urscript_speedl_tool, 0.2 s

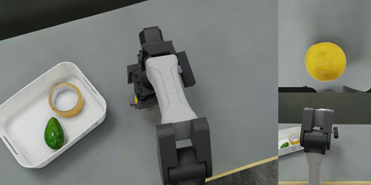R -15 974 337, -9 100 2, 28 4 -96, 74. Camera 1040, 0 94 33, 100 0 0

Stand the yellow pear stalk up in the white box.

speedl(in_tool([0.010, -0.004, 0.100, -0.01, 0.00, 0.03]), a=5)
rq_move(1)
